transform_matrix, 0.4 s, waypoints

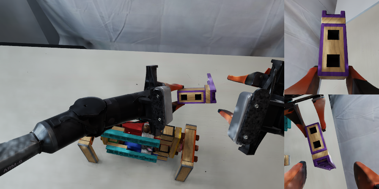R 238 -171 394, 69 45 -56, 70 -22 68, 56. L 295 -83 303, 47 -83 -31, -68 -11 -73, 31. Camera -7 -9 758, 55 3 -83, 5 -100 0
right matrix: -0.185 0.698 0.692 0.238 0.866 -0.217 0.451 -0.171 0.465 0.683 -0.564 0.394; gripper: 0.056
left matrix: -0.565 -0.679 0.469 0.295 -0.550 -0.115 -0.827 -0.083 0.616 -0.725 -0.309 0.303; gripper: 0.031

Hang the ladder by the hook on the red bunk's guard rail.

right matrix: -0.206 0.796 0.569 0.265 0.846 -0.148 0.512 -0.136 0.492 0.587 -0.643 0.389; gripper: 0.058
left matrix: -0.299 -0.644 0.704 0.339 -0.636 -0.415 -0.651 0.019 0.711 -0.642 -0.286 0.311; gripper: 0.000
